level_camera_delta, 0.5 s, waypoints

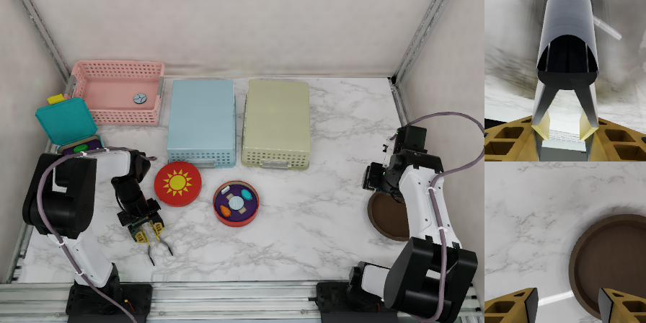R 370 842 430, 9 94 32, 97 0 -26, 46. L -231 950 328, 25 85 -46, 84 5 53, 30. Camera 969, 1 86 51, 100 -1 0

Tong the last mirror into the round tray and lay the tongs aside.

R500500500500500500499 L501502509500501500520
